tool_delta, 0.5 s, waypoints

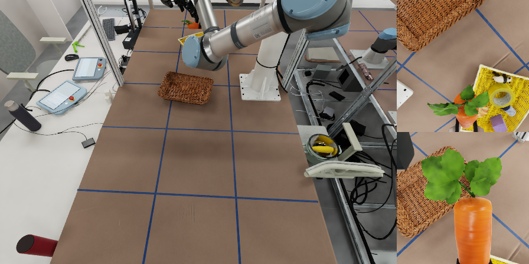R -8 660 1297, -26 94 -22, -67 0 74, 30. L -65 564 1245, 32 91 28, -67 0 74, 88. Camera 1003, -1 82 58, 100 1 0

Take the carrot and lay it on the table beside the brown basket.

R500500500500500500470 L503500552
